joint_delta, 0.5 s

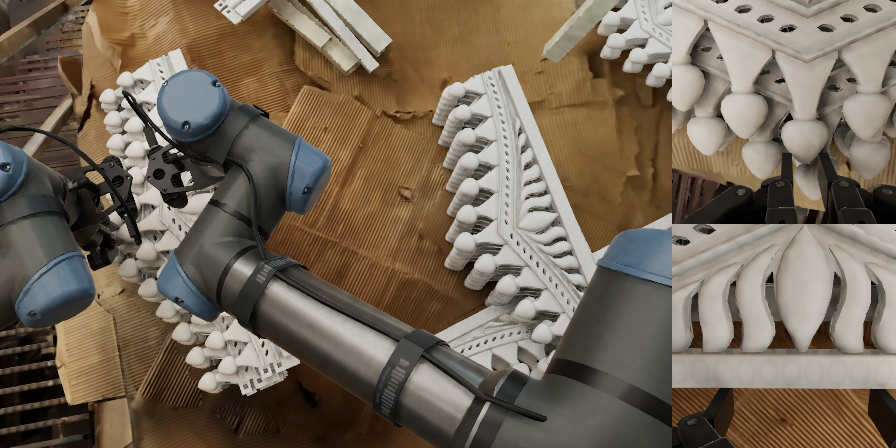R joints -45 -130 -72 -68 90 -55, 616 121 92, 1 -1 -100, 99 16 0, 88. L joints -74 -109 -104 -58 87 96, 584 325 107, 1 -5 -100, -99 -16 0, 19. Camera 319 41 950, 23 -6 -97, -23 -97 0

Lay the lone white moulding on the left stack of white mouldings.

R522481534487502520500 L532508490504498533499
